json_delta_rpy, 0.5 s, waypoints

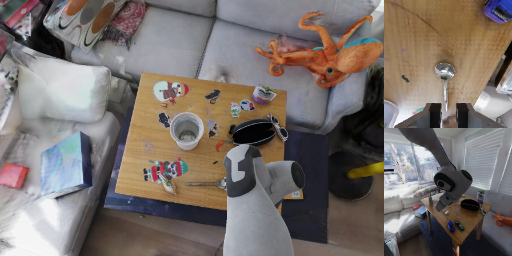R 456 -92 83, -3 54 -84, -100 -7 -2, 15. Camera 341 21 1028, 30 2 -95, 8 -100 0

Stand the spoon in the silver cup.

{"arm": {"position": {"x": 8.5, "y": -2.9, "z": -12.2}, "rotation": {"roll": 1.3, "pitch": 1.0, "yaw": 0.1}, "grip": 0.20}}
